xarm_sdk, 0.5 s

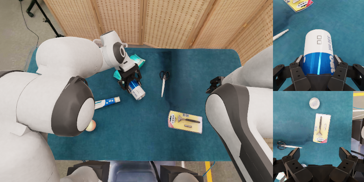R 341 -259 326, 2 0 -100, -100 1 -2, 85. L 493 34 65, -46 -41 -79, -66 75 0, 62. Camera 166 14 863, 36 1 -93, 6 -100 1
right.set_servo_cartesian([340.7, -259.1, 326.2, -178.7, 0.3, -90.3])
right.set_gripper_position(850)
left.set_servo_cartesian([493.0, 33.8, 64.5, 179.8, -38.2, -138.4])
left.set_gripper_position(621)

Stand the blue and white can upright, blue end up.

left.set_servo_cartesian([488.2, 30.1, 77.4, 179.9, -16.1, -138.4])
left.set_gripper_position(222)
